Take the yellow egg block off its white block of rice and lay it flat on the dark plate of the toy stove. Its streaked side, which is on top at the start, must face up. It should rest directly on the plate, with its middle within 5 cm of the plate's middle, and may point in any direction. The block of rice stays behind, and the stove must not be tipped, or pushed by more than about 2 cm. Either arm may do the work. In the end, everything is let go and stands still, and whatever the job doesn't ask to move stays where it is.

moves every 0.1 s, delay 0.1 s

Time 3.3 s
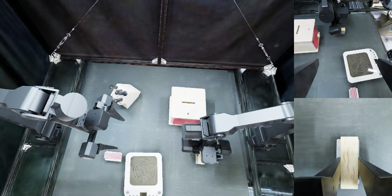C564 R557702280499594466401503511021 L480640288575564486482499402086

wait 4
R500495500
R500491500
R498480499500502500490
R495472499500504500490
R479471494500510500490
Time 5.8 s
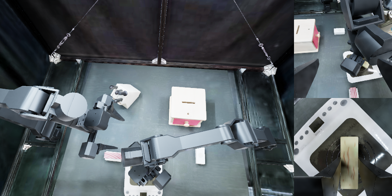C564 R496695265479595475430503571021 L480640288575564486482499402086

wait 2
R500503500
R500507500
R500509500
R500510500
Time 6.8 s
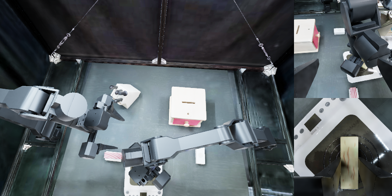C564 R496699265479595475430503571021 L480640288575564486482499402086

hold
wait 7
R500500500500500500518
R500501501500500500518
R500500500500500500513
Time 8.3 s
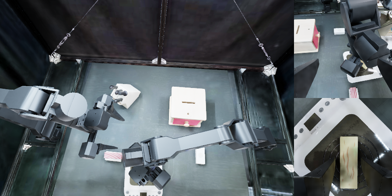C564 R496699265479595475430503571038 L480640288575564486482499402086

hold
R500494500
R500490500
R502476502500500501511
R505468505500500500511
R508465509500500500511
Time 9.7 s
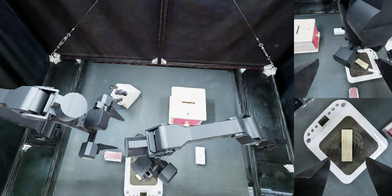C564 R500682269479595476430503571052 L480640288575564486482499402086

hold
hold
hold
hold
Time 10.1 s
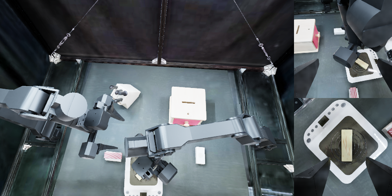C564 R500682269479595476430503571052 L480640288575564486482499402086

hold
hold
hold
hold
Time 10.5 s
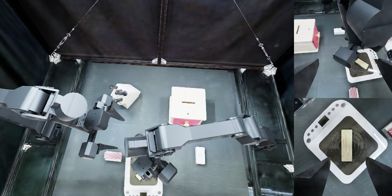C564 R500681269479595476430503571052 L480640288575564486482499402086

hold
hold
hold
hold
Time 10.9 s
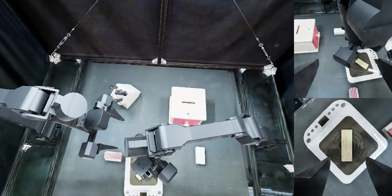C564 R500681269479595476430503571052 L480640288575564486482499402086

done
